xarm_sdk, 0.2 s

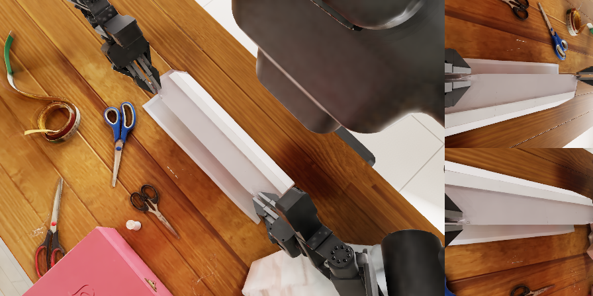R 144 -257 91, -1 64 -77, 100 0 -1, 9. L 144 90 94, 0 -74 -67, -100 1 0, 9. Camera 254 91 754, -18 -20 -96, -74 67 0
right.set_servo_cartesian([143.9, -257.5, 91.2, -179.4, -39.9, 89.8])
right.set_gripper_position(69)
left.set_servo_cartesian([144.4, 89.6, 93.8, -179.7, -47.8, -90.6])
left.set_gripper_position(69)

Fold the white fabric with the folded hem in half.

right.set_servo_cartesian([151.2, -256.6, 80.1, -179.4, -40.0, 89.9])
right.set_gripper_position(0)
left.set_servo_cartesian([152.0, 88.6, 81.5, -179.7, -47.9, -90.5])
left.set_gripper_position(0)
